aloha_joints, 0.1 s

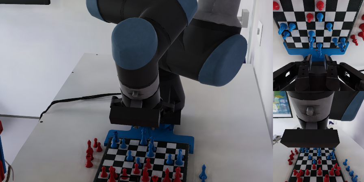R joints -213 -107 154 -110 -106 -27, 137 -10 89, -52 1 -85, -3 -100 0, 28. Camera 937 77 569, -89 -12 -45, -13 99 0
[-3.721, -1.862, 2.696, -1.924, -1.847, -0.480, 0.33]

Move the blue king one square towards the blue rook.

[-3.720, -1.862, 2.700, -1.923, -1.848, -0.479, 0.33]
